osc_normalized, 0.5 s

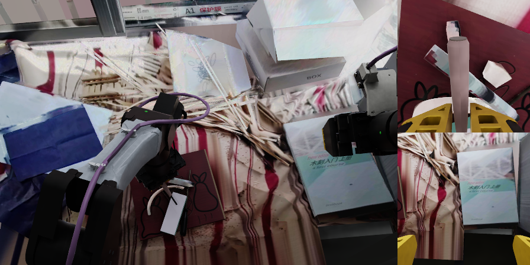R 274 -251 304, 43 2 -90, 3 -100 0, 80. L 322 102 55, 0 2 -100, 49 -87 -2, 11. Camera -4 42 864, 48 -4 -88, -8 -100 0

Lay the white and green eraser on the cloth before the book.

[-0.017, 0.390, -0.242, 0.019, 0.098, -0.096, -0.11, 0.027, 0.401, 0.087, 0.004, 0.013, -0.328, 1.00]
